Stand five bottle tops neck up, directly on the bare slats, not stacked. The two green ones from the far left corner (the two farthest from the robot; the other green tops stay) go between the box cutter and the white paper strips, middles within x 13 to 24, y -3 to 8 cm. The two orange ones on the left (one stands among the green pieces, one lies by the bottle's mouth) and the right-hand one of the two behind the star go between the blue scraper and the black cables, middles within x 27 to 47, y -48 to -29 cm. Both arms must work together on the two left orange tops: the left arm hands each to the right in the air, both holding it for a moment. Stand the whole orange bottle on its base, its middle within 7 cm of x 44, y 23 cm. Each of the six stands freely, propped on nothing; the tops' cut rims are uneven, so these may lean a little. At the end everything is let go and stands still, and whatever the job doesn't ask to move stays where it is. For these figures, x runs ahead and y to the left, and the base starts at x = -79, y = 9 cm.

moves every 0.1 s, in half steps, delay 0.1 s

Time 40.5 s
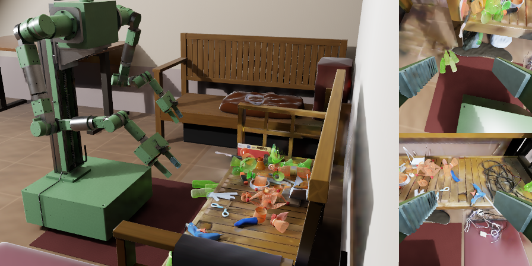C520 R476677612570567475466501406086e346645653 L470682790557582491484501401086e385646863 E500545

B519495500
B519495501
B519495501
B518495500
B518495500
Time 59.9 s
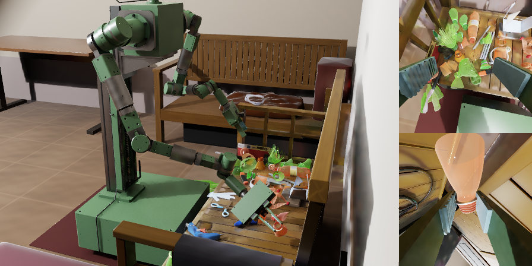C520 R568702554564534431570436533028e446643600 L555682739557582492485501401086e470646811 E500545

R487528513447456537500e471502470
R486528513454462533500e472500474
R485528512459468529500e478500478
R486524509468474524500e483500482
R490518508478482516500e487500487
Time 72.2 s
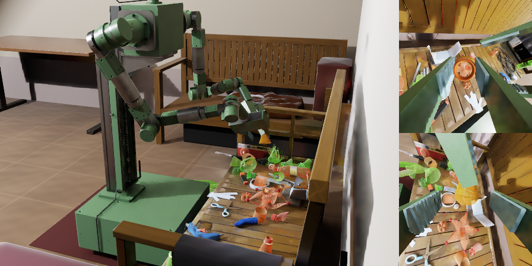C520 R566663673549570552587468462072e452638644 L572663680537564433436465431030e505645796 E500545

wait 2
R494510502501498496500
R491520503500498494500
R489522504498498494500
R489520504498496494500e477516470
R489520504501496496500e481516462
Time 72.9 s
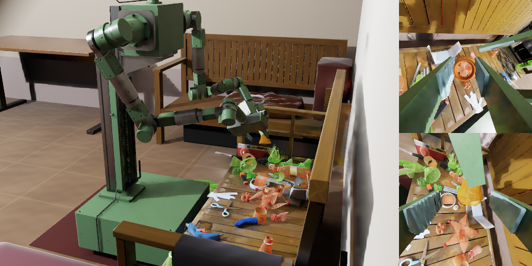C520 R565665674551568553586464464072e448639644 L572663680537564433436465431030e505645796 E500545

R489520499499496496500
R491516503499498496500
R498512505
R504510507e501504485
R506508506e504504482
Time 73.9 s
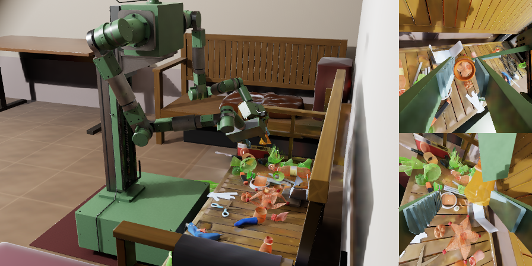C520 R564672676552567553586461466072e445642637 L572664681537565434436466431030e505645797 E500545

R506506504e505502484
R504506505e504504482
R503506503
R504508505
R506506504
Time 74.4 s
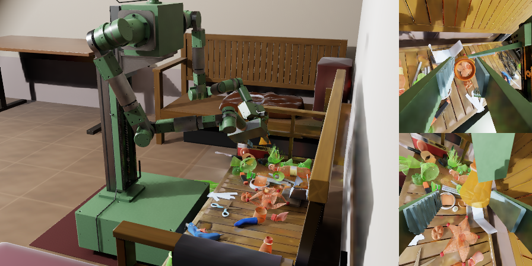C520 R566673676552567553585460466072e447642635 L572664681537565434436466431030e505645797 E500545

R504506505
R504504505
R501502502500500500495
R500502500500500500495e501502489
R498500501500498500492e501502489
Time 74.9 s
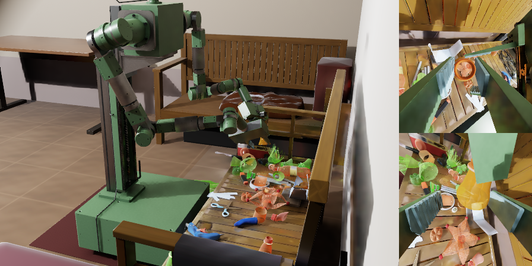C520 R567674677553567553585460465069e447642635 L572665681537565434436466431030e504645797 E500545

R498500501500498500492
R501502502500500500492
R498502501500500500492
R498500501500500500492
R499500503500498500492
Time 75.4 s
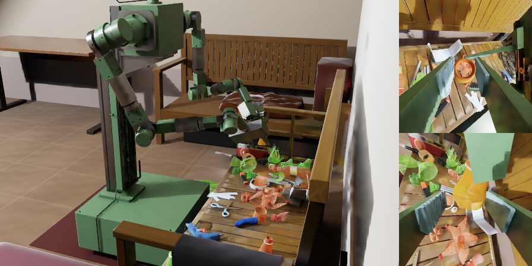C520 R568674677553567552585460465056e447642634 L571665681536566434436466431030e504645797 E500545

R499500503500498500492
R498500501500500500492
R498502501500500500492
R499500503500498500492
R499500503500498500492
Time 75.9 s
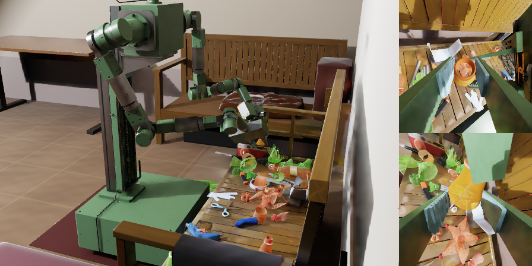C520 R568674677553567552585460465046e447642634 L571665681536566434436466431030e504645797 E500545

R499500503500498500492
R499500503500498500495
R498500501500498500506
R496502501
hold
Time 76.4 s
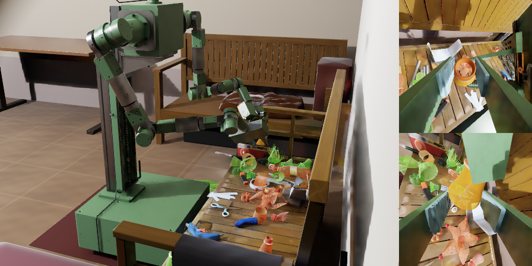C520 R568674677553567553585461465045e448642634 L571665681536566434436465431030e504645797 E500545

hold
hold
L500500500500500500517
L500498500500500500517
L500500500500500500506
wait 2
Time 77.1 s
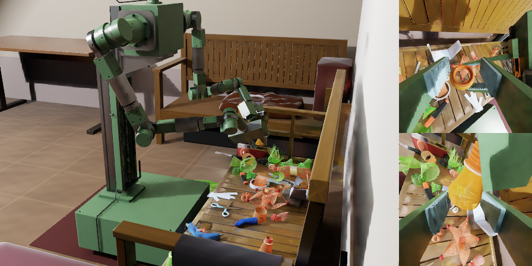C520 R567674678552567554586461467045e447642634 L571664680536565433436465432047e505645797 E500545

hold
L490476520
L481452538
L485444530
L492446520
L494446515
L494444515
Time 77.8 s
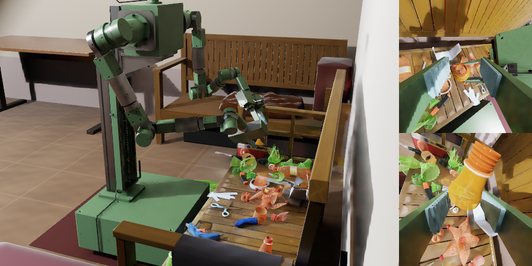C520 R567674678552567554586461467045e447642634 L568651686537565433436465431047e506644799 E500545

L496470508
L500494500
hold
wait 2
L499512498
L497524499502500499500
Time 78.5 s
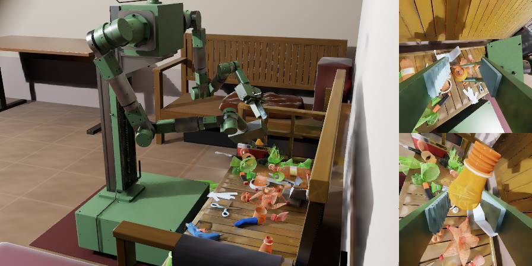C520 R567674678552567554586461467045e447642634 L568645688537564433436465432047e508644798 E500545

L497528499504500499500
L499528498
L499526498501500497500
L497526499503500497500
L497528499
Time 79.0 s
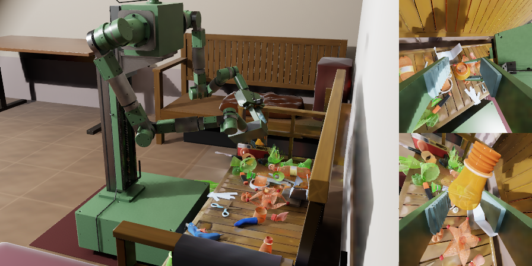C520 R567674678552567554586461467045e447642634 L568652687538565434436467431047e505645799 E500545

L499526498501500497500
L499524498503500497500
L497520499
L497518499
L499510498
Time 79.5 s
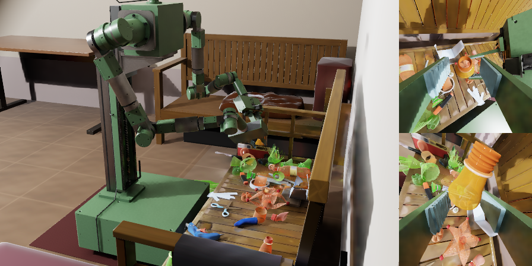C520 R567674678552567554586461467045e447642634 L567659687539566436435470430047e502645800 E500545

L502508495
L504510492
L506510492
L506508492
L504508494
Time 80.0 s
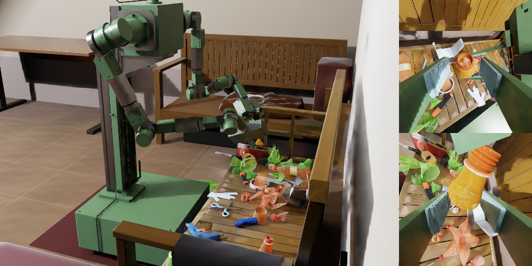C520 R567674678552567554586461467045e447642634 L567662685539566436435470430047e502645800 E500545

L502506495
L502506495
L504506494
L504506494
L504508494
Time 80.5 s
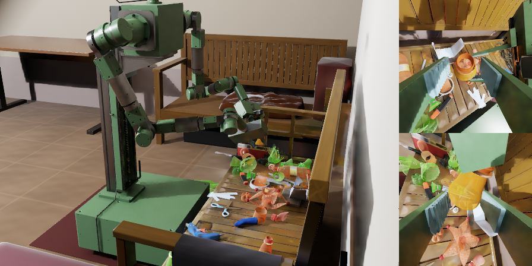C520 R567674678552567554586461467045e447642634 L568664684539566436435470430047e502645799 E500545

L502506495
L502506495
L502506495
L502506495
L504506494
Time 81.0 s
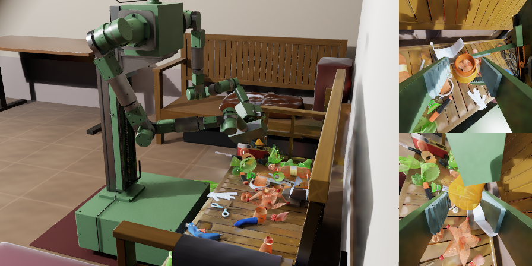C520 R567674678552567554586461467045e447642634 L569665683539566436435470430047e502645798 E500545

L502504495
L501502497502500499495
L500502500502500499495
L500500500500500500492
L502500499500500500492
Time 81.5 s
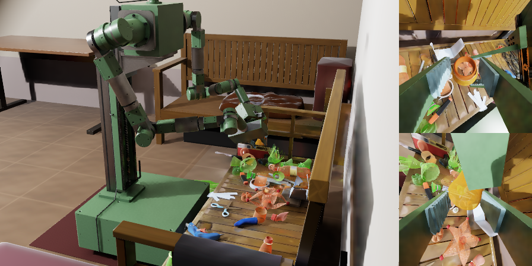C520 R567674678552567554586461467045e447642634 L570666682539566436435470430041e502645797 E500545

L502500499500500500492
L500500500500500500492
L500500500500500500492
L500500500500500500492
L500500500500500500492
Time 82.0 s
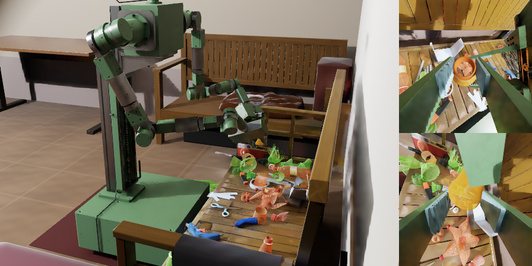C520 R567674678551567554586461467045e447642634 L570666682539566436435470430031e503645797 E500545

L500500500500500500495
L500500500500500500495
L500500500500500500506
hold
hold
